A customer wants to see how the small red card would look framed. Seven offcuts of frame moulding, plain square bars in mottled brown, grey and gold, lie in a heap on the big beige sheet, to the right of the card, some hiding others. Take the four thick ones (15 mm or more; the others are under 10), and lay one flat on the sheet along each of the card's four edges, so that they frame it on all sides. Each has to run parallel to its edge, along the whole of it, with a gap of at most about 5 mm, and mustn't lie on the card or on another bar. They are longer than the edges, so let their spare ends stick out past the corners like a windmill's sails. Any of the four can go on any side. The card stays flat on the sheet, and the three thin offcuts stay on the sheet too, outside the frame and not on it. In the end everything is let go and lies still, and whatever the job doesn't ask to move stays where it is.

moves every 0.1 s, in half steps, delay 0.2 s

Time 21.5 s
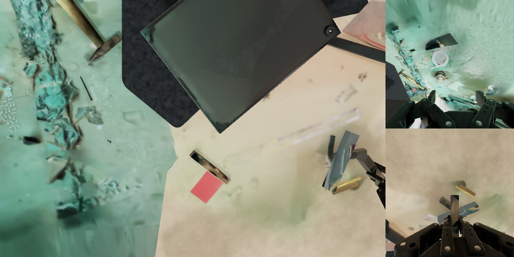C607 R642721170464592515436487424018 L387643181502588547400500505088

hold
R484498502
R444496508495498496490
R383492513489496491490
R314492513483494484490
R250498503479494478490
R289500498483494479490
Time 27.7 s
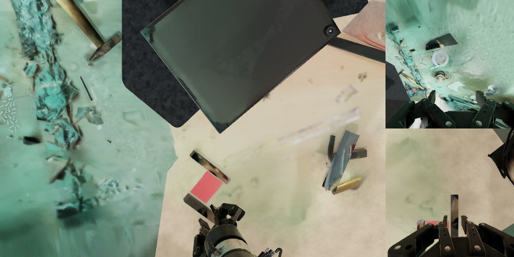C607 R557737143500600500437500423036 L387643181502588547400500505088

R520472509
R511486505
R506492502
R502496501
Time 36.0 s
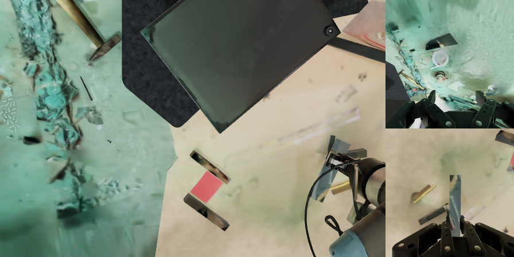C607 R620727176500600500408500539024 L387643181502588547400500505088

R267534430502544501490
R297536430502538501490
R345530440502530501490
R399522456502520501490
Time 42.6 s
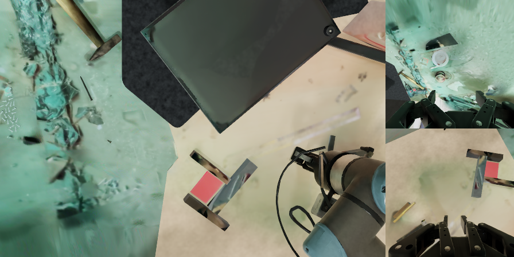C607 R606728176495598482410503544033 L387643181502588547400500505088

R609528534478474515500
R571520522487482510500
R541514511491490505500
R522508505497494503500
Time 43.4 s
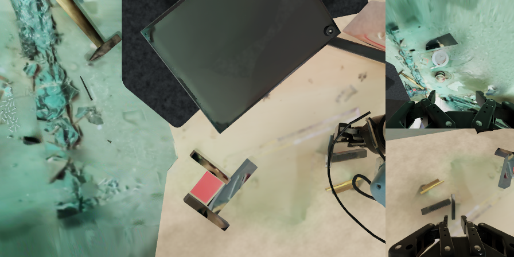C607 R628732184491594467403500526033 L387643181502588547400500505088

hold
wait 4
R497504492500500500493
R495510487500500500493
R493518482500500500493
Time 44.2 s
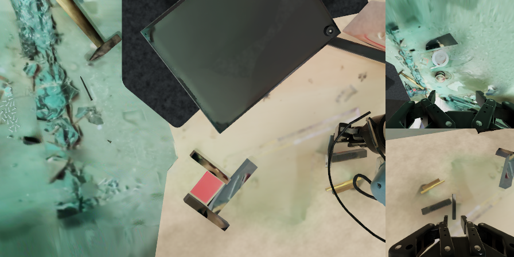C607 R629732184491594467403500526033 L387643181502588547400500505088

R492522479
R493526480
R495528481
R496522485
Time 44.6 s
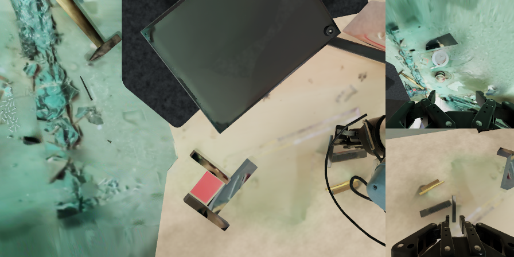C607 R628734182491594467403500526025 L387643181502588547400500505088

R497522488
R496522489
R498520490
R497520492
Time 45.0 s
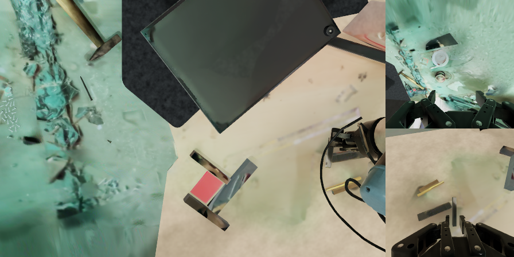C607 R628737180491594467403500526025 L387643181502588547400500505088

R497520492
R498516495
R498512495
R499508497
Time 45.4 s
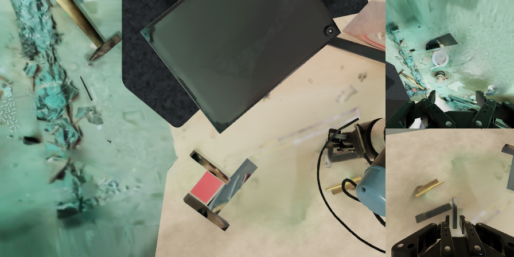C607 R627739179491594467403500526025 L387643181502588547400500505088

R499506497
R499504497499500502474
R499502497499500502474
R498502499500500500474
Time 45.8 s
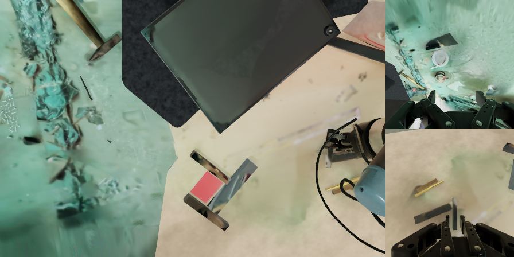C607 R627740179491594467403500526025 L387643181502588547400500505088

hold
R500500500500500500485
R500500500500500500491
R500500500500500500491
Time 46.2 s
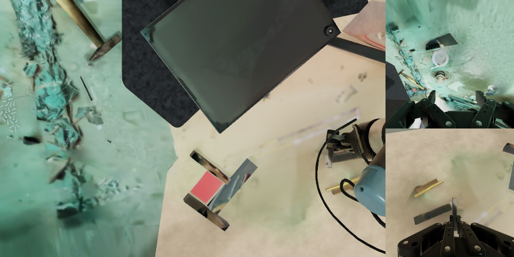C607 R627741179491594467403500526009 L387643181502588547400500505088

R500500500500500500491
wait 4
R500494500
R500490500
R500470500
R499450502
R501452503
R501462503
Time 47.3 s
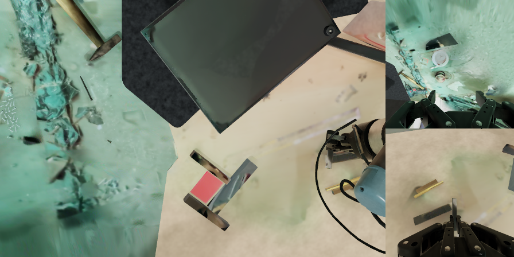C607 R627740178491594466403500526009 L387643181502588547400500505088

R501476503
R501486503
R501490503
R501494503
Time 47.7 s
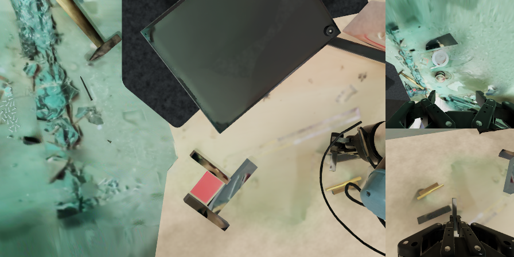C607 R627736178491594466403500526009 L387643181502588547400500505088

hold
hold
hold
hold
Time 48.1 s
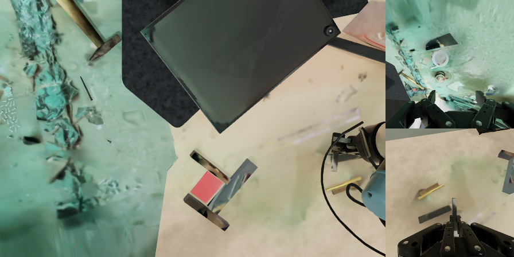C607 R627734179491594467403500526009 L387643181502588547400500505088

hold
R499504502506512496491
R496506505514524493491
R493508506520536489491
R493508506525542487491
R492508508526546485491
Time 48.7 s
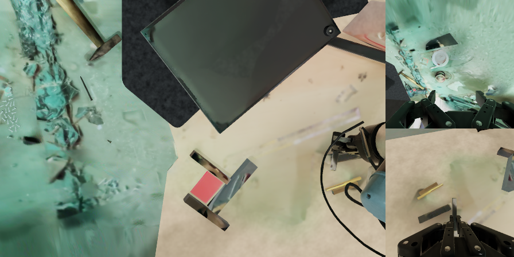C607 R627735179491595469404501530009 L387643181502588547400500505088

R492508508529548484491
R492508508529548484491
R492508508529550484491
R492508508529550484491
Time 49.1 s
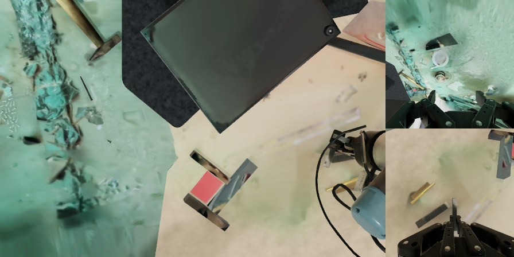C607 R626736180493598482412502547009 L387643181502588547400500505088

R492508508529550484491
R493514506521538487491
R494518504515526491491
R496522500509514495491
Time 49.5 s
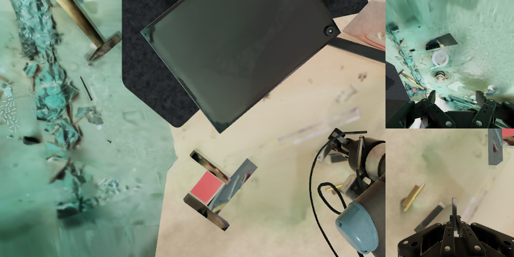C607 R625737182497600495423501564009 L387643181502588547400500505088

R498524499503506497491
R498526499
R499526497
R499524497
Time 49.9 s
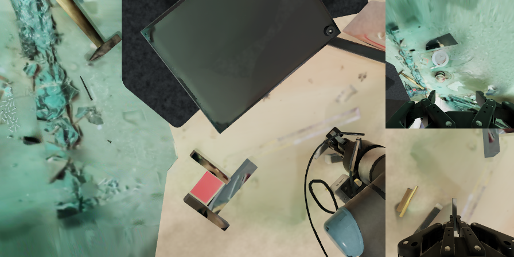C607 R625739182500600500429500570009 L387643181502588547400500505088

R499520497
R499516497
R499512497
R497510497499500502514
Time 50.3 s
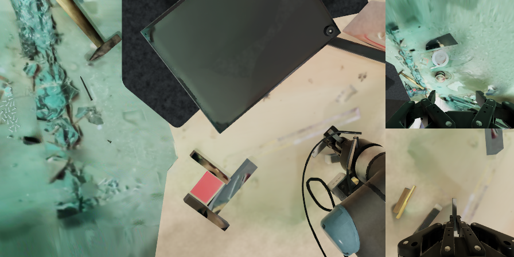C607 R625741182500600500429500570009 L387643181502588547400500505088

R497508497499500502509
R497506497499500502509
R499504497500500500509
hold
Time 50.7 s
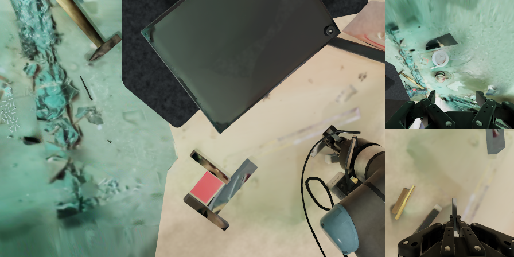C607 R625742182500600500429500570011 L387643181502588547400500505088

hold
hold
hold
hold
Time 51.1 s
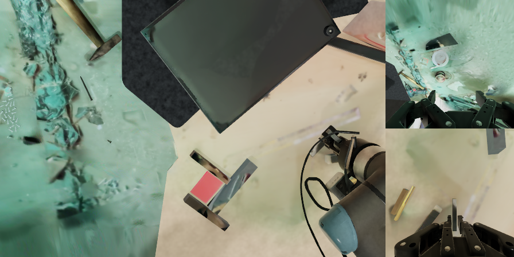C607 R625742182500600500429500570018 L387643181502588547400500505088

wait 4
R499490502
R499482502
R499470502500500500515
R499462502500500500515
R513448490500500500515
R528436480500500500515
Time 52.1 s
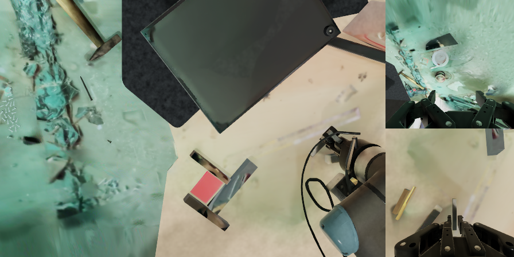C607 R625741182500600500429500570018 L387643181502588547400500505088

R528448480500500500505
R523462482
R514476488
R507488494
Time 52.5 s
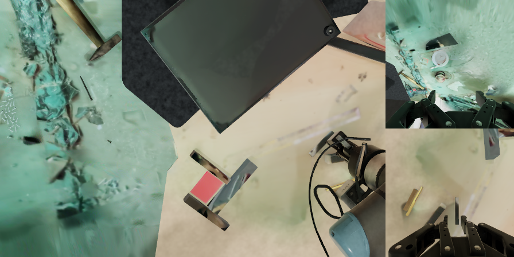C607 R627735180500600500429500570032 L387643181502588547400500505088

R503492497
R503496499
hold
hold
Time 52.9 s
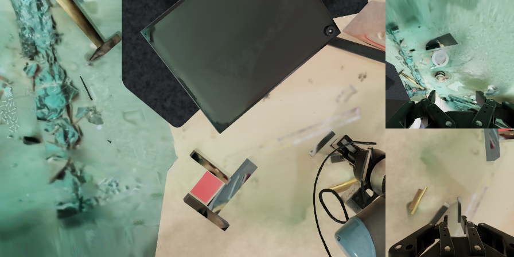C607 R628733179500600500429500570032 L387643181502588547400500505088

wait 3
R503502499500506500500
R511504494500520500500
R523506488500540500500
R536510478500560500500
R545512472500578500500
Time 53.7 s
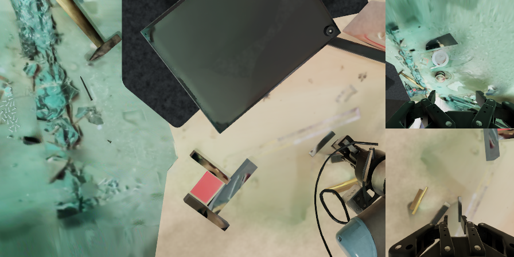C607 R629732179500600500431500572032 L387643181502588547400500505088

R551514468500588500500
R552514466500592500500
R547514468501584498500
R537512475501566498500
